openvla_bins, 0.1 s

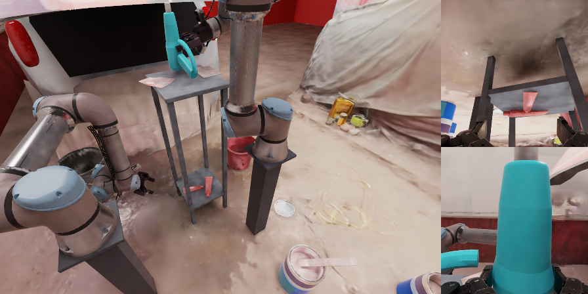R -198 -427 833, -83 52 -19, -51 -56 66, 72. L -394 233 1154, 80 35 48, -18 -63 76, 87. Camera 1213, -2 -77 -64

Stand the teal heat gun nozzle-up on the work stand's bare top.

128 129 129 128 128 128 91 128 128 128 128 128 128 255
